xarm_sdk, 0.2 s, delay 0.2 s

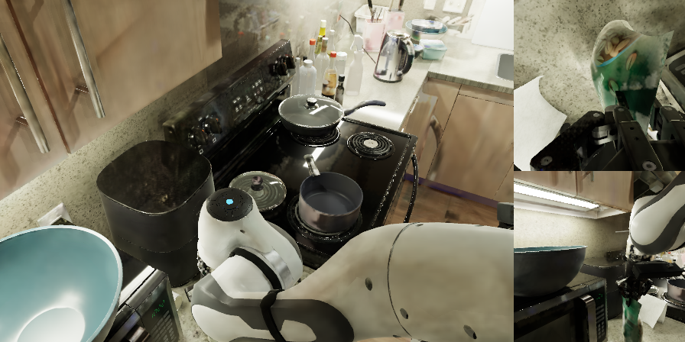R 462 158 197, 20 -3 -98, 36 93 5, 22. Camera 110 444 923, 49 -59 -64, -77 -64 0
arm.set_servo_cartesian([462.4, 157.6, 197.1, 177.3, 11.0, 158.4])
arm.set_gripper_position(217)

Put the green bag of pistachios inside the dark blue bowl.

arm.set_servo_cartesian([425.0, 139.6, 342.8, 162.6, 20.1, 153.1])
arm.set_gripper_position(0)
